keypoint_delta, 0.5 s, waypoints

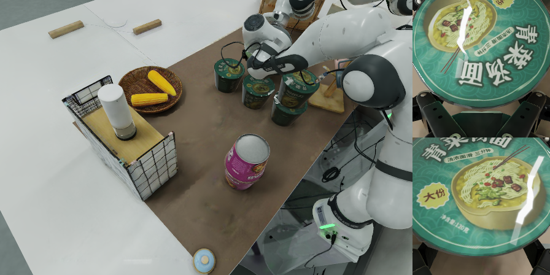R 338 703 946, -29 69 -66, -93 -4 37, 88. L 294 697 871, 30 87 40, 75 4 -66, 88. Camera 755, 6 83 55, 100 -7 0

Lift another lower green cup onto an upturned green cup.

R491438476498500500499500502 L498441496498499505504500498
